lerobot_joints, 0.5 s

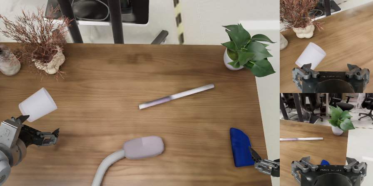R joints -121 74 70 135 20 -32 -38, 298 -334 161, 79 23 -57, 26 -96 -3, 102. L joints 127 -29 -61 -132 -57 41 -9, 362 332 118, 62 -13 -78, -35 -93 -13, 102. Camera 93 27 996, 39 1 -92, 2 -100 0
{"right_j1.pos": -120.9, "right_j2.pos": 73.6, "right_j3.pos": 70.3, "right_j4.pos": 134.8, "right_j5.pos": 20.5, "right_j6.pos": -31.6, "right_j7.pos": -37.6, "right_grip.pos": 100, "left_j1.pos": 127.0, "left_j2.pos": -29.4, "left_j3.pos": -60.6, "left_j4.pos": -132.1, "left_j5.pos": -56.9, "left_j6.pos": 41.1, "left_j7.pos": -9.2, "left_grip.pos": 100}

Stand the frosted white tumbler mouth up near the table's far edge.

{"right_j1.pos": -120.9, "right_j2.pos": 73.6, "right_j3.pos": 70.3, "right_j4.pos": 134.8, "right_j5.pos": 20.5, "right_j6.pos": -31.6, "right_j7.pos": -37.6, "right_grip.pos": 100, "left_j1.pos": 122.0, "left_j2.pos": 9.6, "left_j3.pos": -52.7, "left_j4.pos": -125.5, "left_j5.pos": -88.6, "left_j6.pos": 41.6, "left_j7.pos": -30.5, "left_grip.pos": 100}
